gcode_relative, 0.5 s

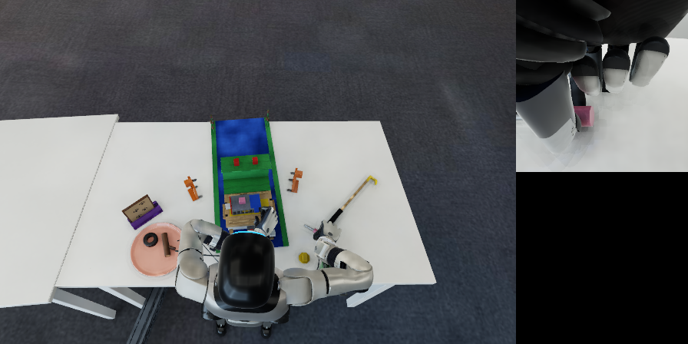R 259 -252 12, 11 21 -97, -88 48 0, 14, tips -10 -84 122, -12 -111 122, -1 -83 78, 13 -85 73, 29 -88 66. L 287 -38 81, 58 26 -77, 56 -82 15, 29, tips 20 69 134, 19 111 132, 19 80 82, 32 83 74, 44 86 63. Camera -161 -29 1119, 51 1 -86, 5 -100 2

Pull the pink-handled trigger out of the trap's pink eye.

T1 G91 G1 X-1.0 Y-3.0 Z9.5 A0.3 B0.0 C-0.2 S28.4
T1 M100 (thumb) -1.6 4.1 1.6
T1 M100 (index) -0.9 -4.7 1.5
T2 G91 G1 X14.0 Y0.2 Z-0.8 A-0.5 B0.0 C-0.1 S33.5
